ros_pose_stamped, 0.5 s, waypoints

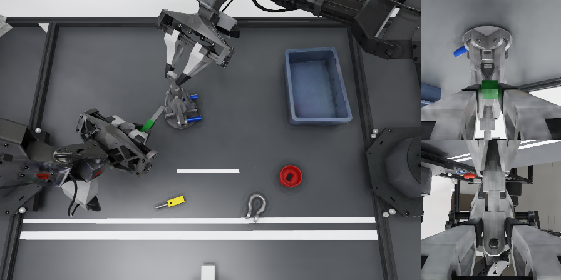R 159 62 180, -71 49 -51, -56 -83 -1, 20. L 64 132 126, 53 -36 -77, 57 82 1, 14. Camera -130 -14 704, 29 1 -96, 0 -100 -1
right_pose: {position: {x: 0.1593, y: 0.0618, z: 0.1802}, orientation: {x: -0.831, y: 0.251, z: 0.474, w: 0.151}}
right_gripper: {position: 0.0200}
left_pose: {position: {x: 0.0640, y: 0.1321, z: 0.1263}, orientation: {x: 0.283, y: 0.898, z: -0.098, w: 0.323}}
left_gripper: {position: 0.0139}

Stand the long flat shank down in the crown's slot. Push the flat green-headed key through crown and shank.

right_pose: {position: {x: 0.1599, y: 0.0625, z: 0.1624}, orientation: {x: -0.830, y: 0.252, z: 0.476, w: 0.146}}
right_gripper: {position: 0.0000}
left_pose: {position: {x: 0.0638, y: 0.1321, z: 0.1260}, orientation: {x: 0.282, y: 0.898, z: -0.098, w: 0.324}}
left_gripper: {position: 0.0000}
